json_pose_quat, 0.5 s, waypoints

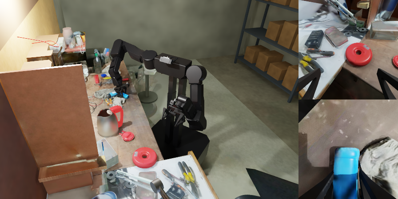R 266 -381 19, -2 38 -93, 100 7 1, 40. L 551 238 210, 88 -7 -46, -12 -99 -7, 99. Base. Camera 1465 722 1077, -68 -47 -56, -57 82 0
{"right": {"position": [0.266, -0.381, 0.019], "rotation": [0.136, -0.668, -0.719, -0.135], "gripper": 0.040}, "left": {"position": [0.551, 0.238, 0.210], "rotation": [0.000, 0.852, -0.069, 0.519], "gripper": 0.099}, "base": [0.000, 0.000, 0.000]}

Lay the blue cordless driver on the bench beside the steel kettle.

{"right": {"position": [0.257, -0.385, 0.041], "rotation": [0.151, -0.670, -0.718, -0.110], "gripper": 0.000}, "left": {"position": [0.551, 0.238, 0.209], "rotation": [0.001, 0.853, -0.068, 0.518]}, "base": [0.000, 0.000, 0.001]}
